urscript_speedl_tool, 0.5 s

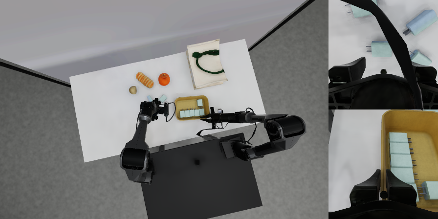R 258 832 -9, -79 61 -4, -9 -5 99, 8. L -56 825 46, 11 99 -1, 18 -1 98, 71. Camera 895, -1 100 6, 100 1 0

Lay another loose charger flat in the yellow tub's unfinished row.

speedl(in_tool([0.000, 0.000, 0.000, 0.00, 0.00, 0.00]), a=5) # right
rq_move(250) # right
speedl(in_tool([0.009, -0.002, 0.034, 0.02, 0.01, 0.00]), a=5) # left
rq_move(70) # left
